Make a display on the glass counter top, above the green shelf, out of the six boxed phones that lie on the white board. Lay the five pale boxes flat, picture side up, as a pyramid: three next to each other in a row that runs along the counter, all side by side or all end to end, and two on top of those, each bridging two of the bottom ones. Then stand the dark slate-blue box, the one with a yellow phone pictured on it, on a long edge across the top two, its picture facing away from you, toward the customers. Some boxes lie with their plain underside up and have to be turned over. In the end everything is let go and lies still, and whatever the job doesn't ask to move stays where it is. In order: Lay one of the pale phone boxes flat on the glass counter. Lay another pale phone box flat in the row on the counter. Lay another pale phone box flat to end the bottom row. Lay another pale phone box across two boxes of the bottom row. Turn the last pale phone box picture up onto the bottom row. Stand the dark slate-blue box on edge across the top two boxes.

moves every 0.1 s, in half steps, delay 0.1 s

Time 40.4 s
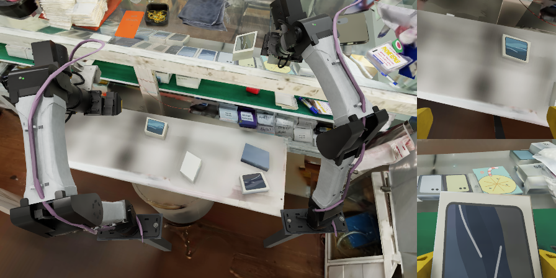C561 R556630406514573567597502477071 L419636353499588547600501501094

R488502499500496506512
R488502501500496506500
R488500501500496506500
R488500501500498506500
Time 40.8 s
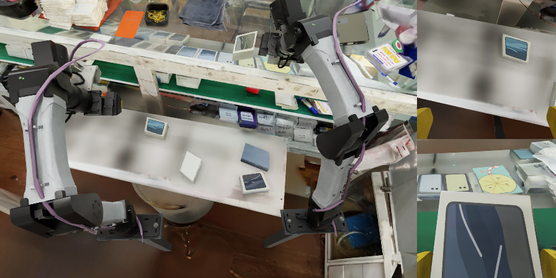C561 R556631406514573567597502477083 L419636353499588547600501501094

R488500501502498506500
R488500501502498506500
R490494503505496522500
R490484507510498539500
R492472508513498553506
R492452508520498563506
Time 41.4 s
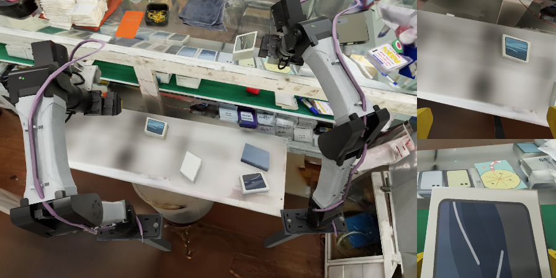C561 R557633407509575566597508477084 L419636353499588547600501501094

R486450507522496565508
R478450509522494567506
R461456512519494551500
R441464515516494535500
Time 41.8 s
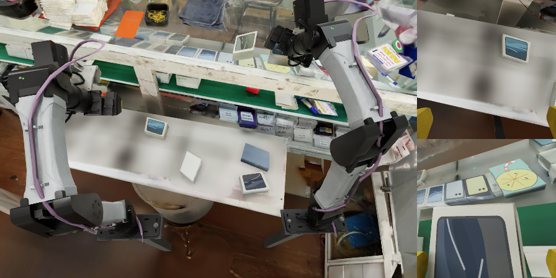C561 R559630408492571570591534475093 L419636353499588547600501501094

R425470514513492521500
R417476513509492516500
R419480519507494512500
R419484519507496510500
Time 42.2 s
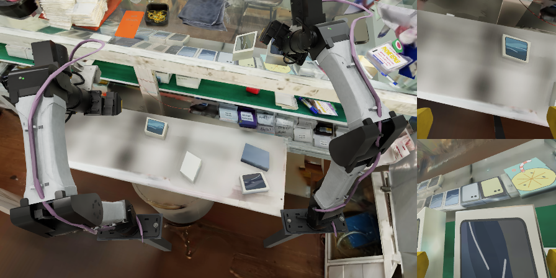C561 R551627410487567573587543477094 L419636353499588547600501501094

R429488512505496510500
R438492506502494508500
R454492503502494508500
R464494500502494508500
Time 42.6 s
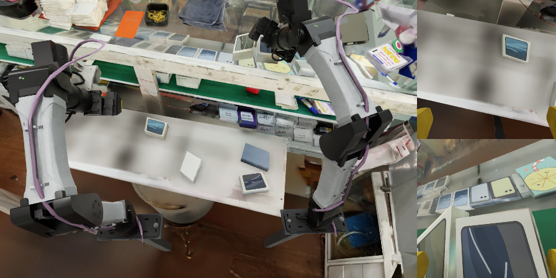C561 R545627412487566574587543477094 L419636353499588547600501501094

R467468478504484506500
R464444460508474502500
R462434432512464499500
R463430412516458497500
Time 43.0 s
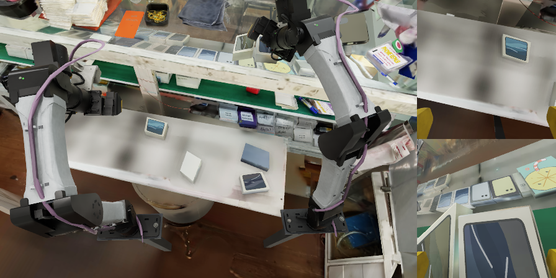C561 R544625410485566573589542481094 L419636353499588547600501501094

R467434406516458499500
R468448404516456499500
R473474409514454495500
R474496423510458493500
